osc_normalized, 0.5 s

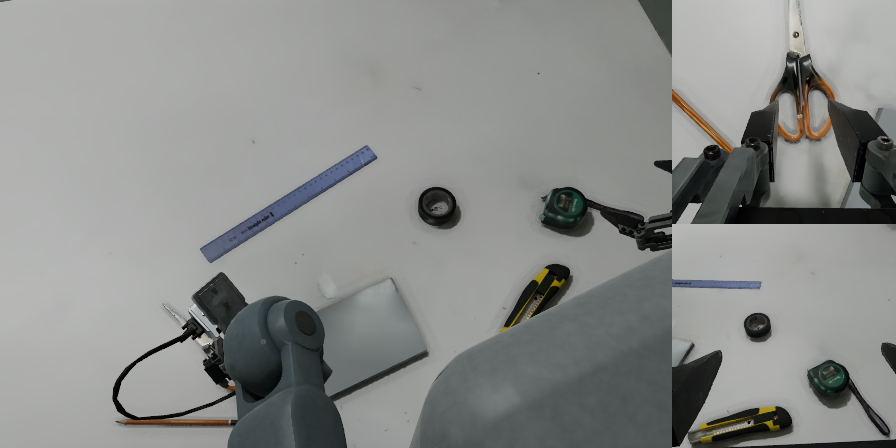R 309 -331 255, 80 21 -56, 27 -96 2, 101. L 397 179 76, 39 12 -91, 31 -95 0, 32. Camera 2 215 1124, 42 -21 -88, -44 -90 0

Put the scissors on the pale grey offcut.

[0.000, 0.000, 0.000, 0.000, 0.000, 0.000, -1.00, 0.009, -0.028, -0.134, -0.030, 0.059, 0.083, 0.46]
